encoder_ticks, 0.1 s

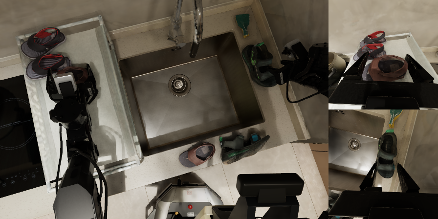R joints 10 110 -112 28 3 -17, 547 -227 330, 54 21 -82, 43 -90 5, 50. L joints 14 85 -52 -50 2 3, 500 440 447, 94 27 -22, 24 -96 -17, 94. Camera 295 194 1054, 14 -3 -99, -2 -100 3
2167,3302,773,2368,2082,1860,50,2211,3020,1456,1483,2068,2081,94

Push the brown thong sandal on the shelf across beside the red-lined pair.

2167,3302,773,2368,2082,1860,50,2270,3029,1460,1470,2017,2063,94
